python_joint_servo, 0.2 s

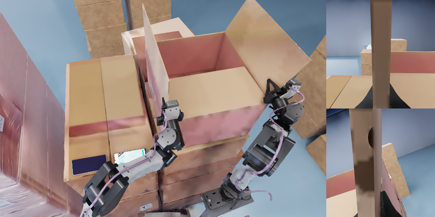R joints -62 89 44 63 -52 36, 307 -599 340, 97 -14 19, -6 -93 -35, 4. L joints -66 126 91 59 -59 21, 354 -142 346, 97 -8 21, -9 -100 1, 3. Camera -132 30 1024, 54 -19 -82, -32 -95 0
right.servo_j([-1.082, 1.561, 0.774, 1.103, -0.914, 0.623])
right.gripper.move(0.004)
left.servo_j([-1.161, 2.196, 1.596, 1.029, -1.033, 0.368])
left.gripper.move(0.003)

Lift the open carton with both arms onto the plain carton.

right.servo_j([-1.081, 1.601, 0.740, 1.067, -0.879, 0.616])
right.gripper.move(0.000)
left.servo_j([-1.162, 2.223, 1.574, 0.975, -1.031, 0.365])
left.gripper.move(0.000)
